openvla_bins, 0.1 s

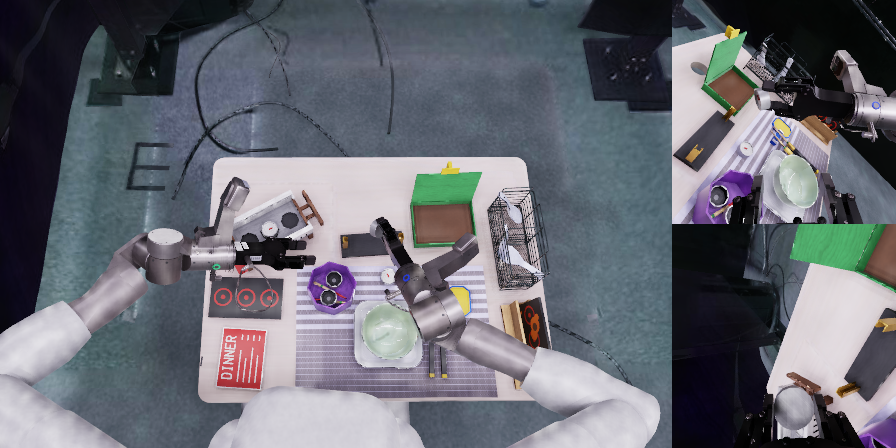R 99 14 1155, -29 -57 77, 26 73 64, 37. L -62 56 1077, 93 1 37, 33 43 -84, 54. Camera 1281, 1 -35 -94

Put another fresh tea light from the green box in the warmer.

116 132 119 135 103 133 0 126 124 124 129 139 127 200
